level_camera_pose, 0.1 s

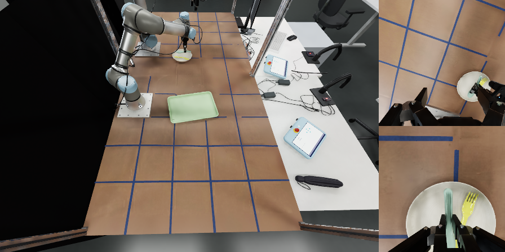R -31 924 1398, 0 100 0, 1 0 -100, 15. L 47 646 1599, -4 100 -1, 35 0 -94, 88. Camera 988, 1 87 50, 100 -1 0
R492731599500600500501500400015 L512662650496600499535500406088

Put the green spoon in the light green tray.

R497731594500600500496500400000 L512661650
